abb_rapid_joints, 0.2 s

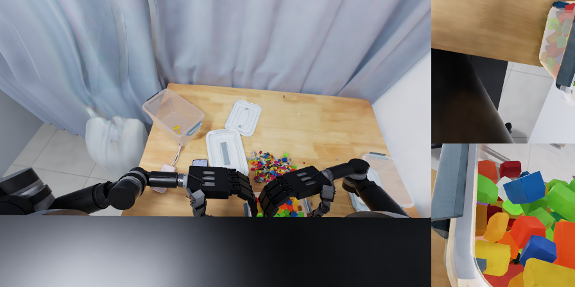R joints 122 -63 -126 -41 124 103 -88, 241 -313 151, -95 31 4, 21 74 -64, 106, tips -36 85 167, 35 199 218, 31 226 194, 32 243 162. L joints 44 75 161 101 86 24 20, 223 -19 239, -87 -49 -5, -42 67 61, 107, tips -30 -94 161, 30 -207 205, 24 -232 180, 23 -249 148. Torso joints 27. Base. Camera 114 1 914, 50 1 -86, 1 -100 0
T_ROB_R: MoveAbsJ [121.7,-63.4,-125.6,-40.6,123.7,103.2,-88.0], vmax, fine, tool0;
T_ROB_R: g_MoveTo 106.0;
T_ROB_R: Set_thumb [-35.6,85.1,167.2];
T_ROB_R: Set_index [34.7,198.9,218.3];
T_ROB_R: Set_middle [31.5,225.6,193.9];
T_ROB_R: Set_ring [32.3,243.4,161.6];
T_ROB_L: MoveAbsJ [44.3,75.3,160.6,100.5,85.7,23.5,19.9], vmax, fine, tool0;
T_ROB_L: g_MoveTo 106.8;
T_ROB_L: Set_thumb [-30.1,-94.1,161.2];
T_ROB_L: Set_index [30.5,-206.7,205.1];
T_ROB_L: Set_middle [24.4,-232.1,180.1];
T_ROB_L: Set_ring [23.1,-249.4,148.1];
Set_torso [27.5];
Set_base [0.0,0.0,0.0];

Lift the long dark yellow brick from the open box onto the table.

T_ROB_R: MoveAbsJ [121.8,-63.5,-125.8,-40.0,123.6,103.3,-88.4], vmax, fine, tool0;
T_ROB_R: g_MoveTo 106.1;
T_ROB_R: Set_thumb [-35.6,84.5,168.1];
T_ROB_R: Set_index [35.1,199.2,218.5];
T_ROB_R: Set_middle [32.2,226.0,194.2];
T_ROB_R: Set_ring [31.7,243.1,161.4];
T_ROB_L: g_MoveTo 106.3;
T_ROB_L: Set_thumb [-30.1,-94.2,161.0];
T_ROB_L: Set_index [30.6,-206.7,205.1];
T_ROB_L: Set_middle [24.5,-232.2,180.1];
T_ROB_L: Set_ring [23.2,-249.4,148.1];
